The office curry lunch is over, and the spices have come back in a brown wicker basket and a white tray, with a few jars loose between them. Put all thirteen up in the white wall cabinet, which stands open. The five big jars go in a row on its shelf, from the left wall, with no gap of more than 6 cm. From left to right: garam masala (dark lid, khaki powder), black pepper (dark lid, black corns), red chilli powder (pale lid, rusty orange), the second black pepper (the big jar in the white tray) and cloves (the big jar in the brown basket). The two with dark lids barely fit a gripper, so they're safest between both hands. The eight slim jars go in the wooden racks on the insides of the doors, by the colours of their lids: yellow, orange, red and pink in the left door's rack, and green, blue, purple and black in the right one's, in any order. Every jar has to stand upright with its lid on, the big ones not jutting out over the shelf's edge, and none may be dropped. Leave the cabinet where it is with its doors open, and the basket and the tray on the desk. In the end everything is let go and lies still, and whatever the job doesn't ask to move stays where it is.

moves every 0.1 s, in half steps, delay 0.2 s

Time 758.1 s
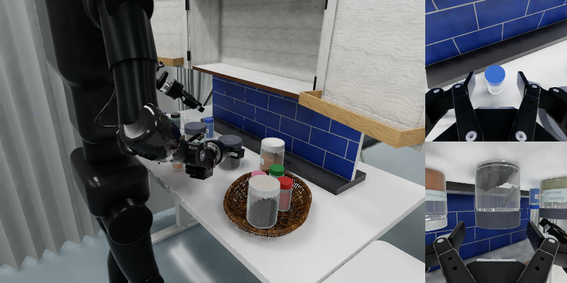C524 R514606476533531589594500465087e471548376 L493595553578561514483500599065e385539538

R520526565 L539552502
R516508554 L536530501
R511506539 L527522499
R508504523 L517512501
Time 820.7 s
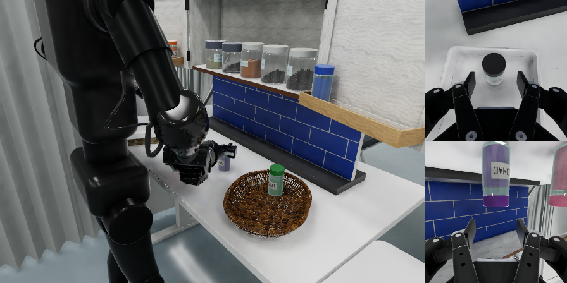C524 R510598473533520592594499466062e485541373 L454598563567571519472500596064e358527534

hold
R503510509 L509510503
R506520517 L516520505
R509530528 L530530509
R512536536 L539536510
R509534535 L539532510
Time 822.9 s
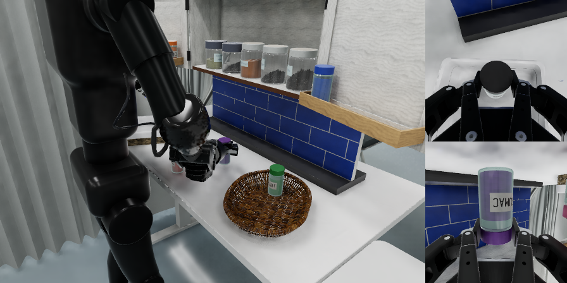C524 R513598482533520592594500466044e486544380 L463598565567571519472501596044e365531537

R503468495e499488477 L496466506
R501488496e494498487 L499484503
R499498496 L501492504
hold
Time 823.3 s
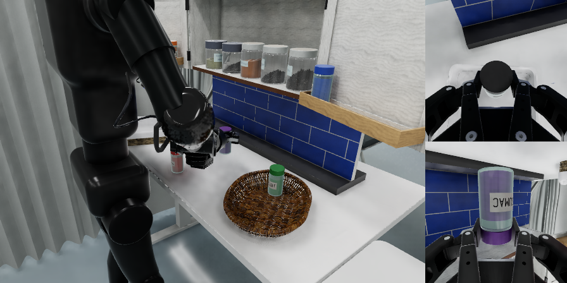C524 R513590482533520592594500466044e488541375 L463591565567571519472500596044e363526539

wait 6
R505490490 L504496488500504500490
R511480482 L507494477499506498490
R527456455 L520488445499514498490
R537436435 L524488420499520498490e504486513
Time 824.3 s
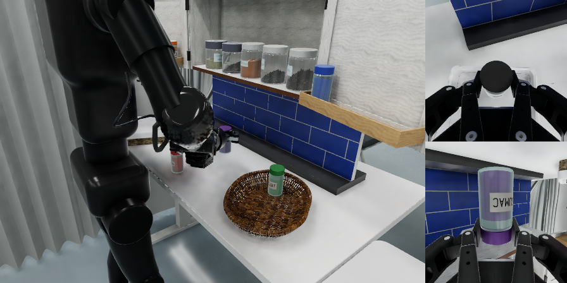C524 R514588480533520592594500466044e489537371 L464590564568571518474500597044e363525540

R549420414 L535482396499528496490e512486517
R551412405496502499490 L537476391498532494490
R553406400494504500490 L539474382498534494490
R551404401494504500490 L537478378498534494490
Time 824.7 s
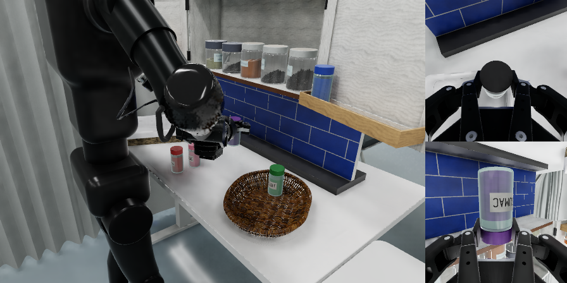C524 R522573466533520592594501466044e492522360 L469587545571570505491502600044e366524542

R551406401492508501490 L539476375497534492490e537506515
R552406403491510499490 L537476376497534491490e542506518
R550406403491510499490 L535474379499536490490
R549408401490512501490 L535478377499536490490
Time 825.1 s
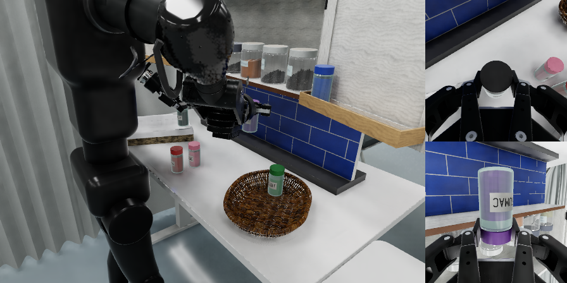C524 R531555449537523590592502462044e493498351 L475584524572568489512503599044e371527543

R551410401490516501490 L533482371497536491490
R551410401489518499490 L530486370497538492490e575518509
R558416401491522497490 L525494367498538494490e585514508
R563418403492524496490 L526500375502536493490
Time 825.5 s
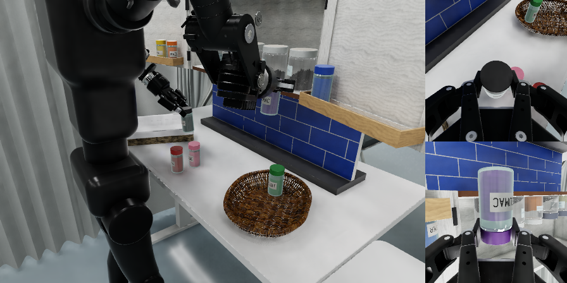C524 R542534427546527584587503451044e489466355 L480582496569564467540504592044e383532544

R578426413497528492490 L520520375504534499490
R590436423503532491490e461490485 L513534374506534504490
R596464447508530491490e485526467 L509552389508528506490e602518470
R602476470511528488490 L508566404509522508490e594510466
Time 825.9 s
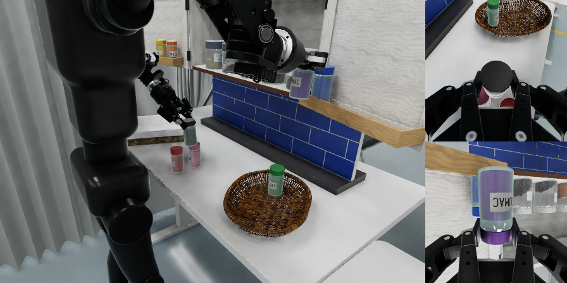C524 R556521409563529572575500434044e485454360 L483587472559566454561501580044e400536541

R573510486509520491490 L508576441508514506490
R546534493507512496490 L507576458503510501490
R521548499504504501490 L499566479
R508548499 L496550489
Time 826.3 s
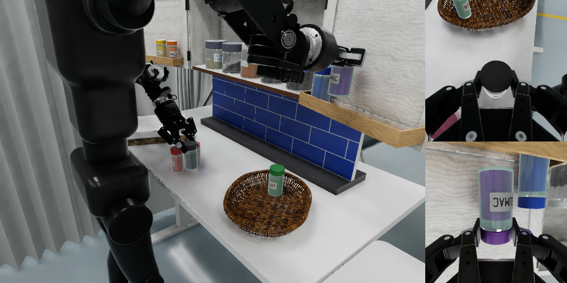C524 R571520405574521564566499425044e485460355 L485600460552571452568500573044e412539536

R502534499 L497532492e515498495
R501524497 L496522493e516494499
R501512497500502500514 L501508497502500499520
R501506497500502500510 L502504499502500499520
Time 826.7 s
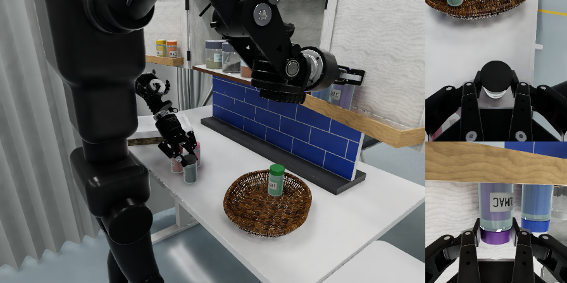C524 R573528405574520564565500424044e489467353 L484609458551571451569500572044e415541533

R501502497500502500509 L499502498500500500518
L499500496500502500505
L499500496
hold
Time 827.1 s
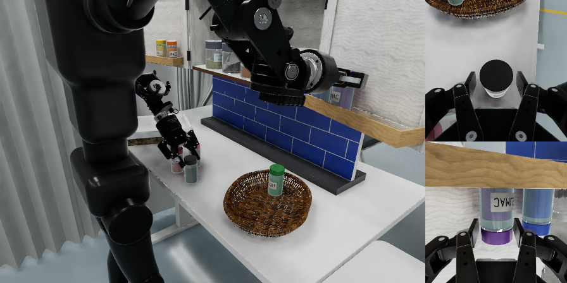C524 R573528405575520563564500424053e489468353 L484610458551571451569500572063e416540533

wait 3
R494494496 L494496502
R491488492 L492490507
R482474485 L484478516
R476466478 L480468523
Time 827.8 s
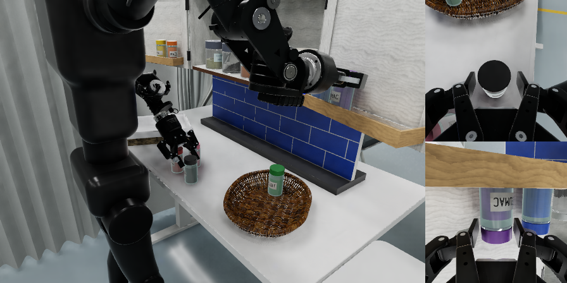C524 R572527404575520563564500423053e488466354 L483609458550571451570500571064e414540534

R465484478495498504500 L480462528490492489500
R456506481492498509500 L479462532482486478500
R442548492490496514500 L465472541474478466500e396490530
R431578502487494519500 L460476545468472456500e384496513
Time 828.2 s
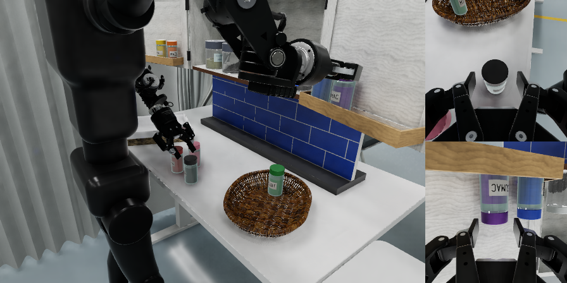C524 R565525401574524563565501424053e487461355 L480601462558563449567499574064e405538539

R435608521489488518500e515540482 L444496554470468460500
R447618537491484516500e523570473 L437508559472464461500
R466620558499482509509 L436526555478466472500
R477622563501480502509 L438540548482472483500
